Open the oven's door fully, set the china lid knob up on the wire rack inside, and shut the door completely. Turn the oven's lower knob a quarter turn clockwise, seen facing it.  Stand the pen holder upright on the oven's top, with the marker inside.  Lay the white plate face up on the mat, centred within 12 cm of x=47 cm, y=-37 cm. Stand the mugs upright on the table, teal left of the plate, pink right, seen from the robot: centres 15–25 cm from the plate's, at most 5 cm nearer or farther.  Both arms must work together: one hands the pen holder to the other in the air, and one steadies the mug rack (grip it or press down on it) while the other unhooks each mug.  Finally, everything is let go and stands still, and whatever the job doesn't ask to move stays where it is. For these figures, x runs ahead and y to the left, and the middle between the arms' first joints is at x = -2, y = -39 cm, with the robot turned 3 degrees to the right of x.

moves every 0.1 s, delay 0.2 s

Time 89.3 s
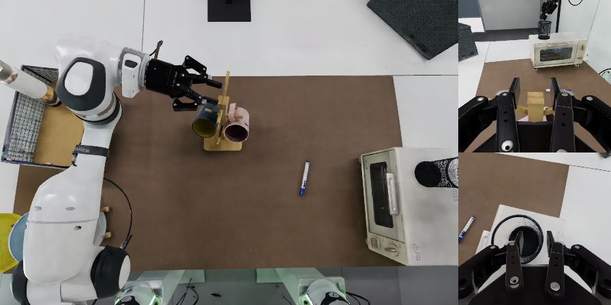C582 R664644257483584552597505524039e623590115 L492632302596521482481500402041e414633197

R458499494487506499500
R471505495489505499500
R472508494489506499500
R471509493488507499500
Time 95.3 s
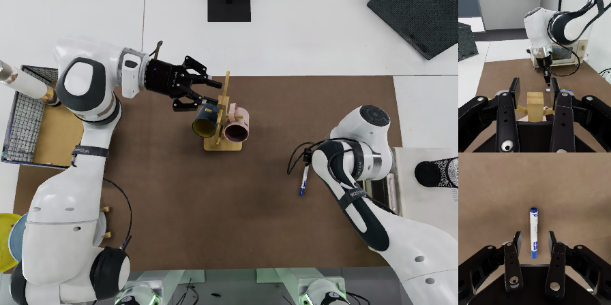C582 R580711265494597475597500477045e591599171 L492632302596521482482500402041e414632197

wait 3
R501502500
R500506500
R500514500
R500523500
R500531500
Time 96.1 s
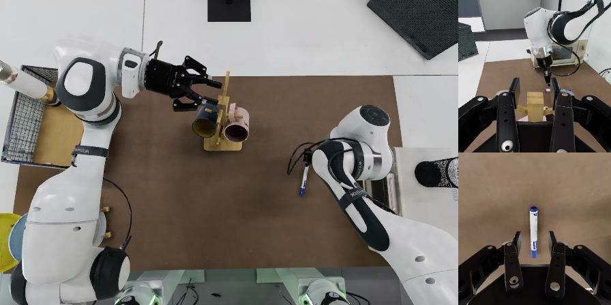C582 R580711265494596474597499477045e591599172 L492632302596521482482500402041e414632197

R501536501
R501534501
R501529501
R500520501
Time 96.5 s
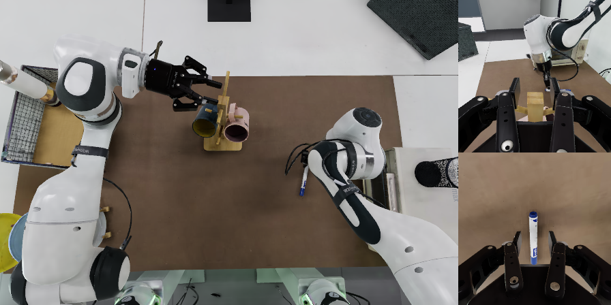C582 R580719264495596473597498476045e590601175 L492632302596521482482500402041e414632197

R500514501
R500508501
R500506501
R500505501
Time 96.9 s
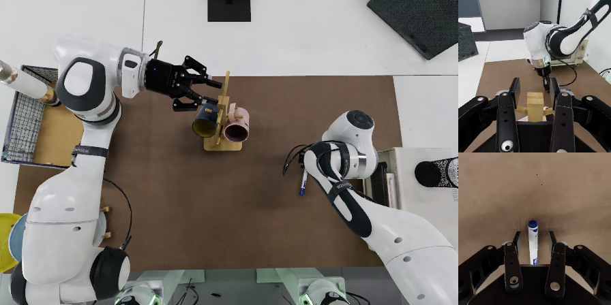C582 R580723264495596473597498476045e589603176 L492632302596521482482500402041e414632197

R500505501
R500505501502499501460
R500505501502499501460
R501504500502499501460
R501503499501500501467
